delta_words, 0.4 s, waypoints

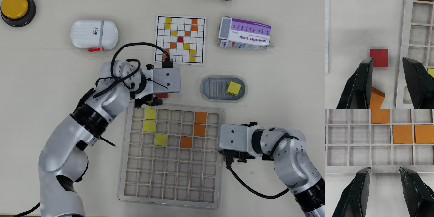R 119 837 77, -58 81 5, 9 0 100, 35. L -22 827 187, 45 89 -2, -1 -2 -100, 34. Camera 864, -2 98 18, 100 2 0

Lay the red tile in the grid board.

R down 1 near 2 tipaway 0 close 1 L down 2 away 7 tipaway 1 tipleft 1
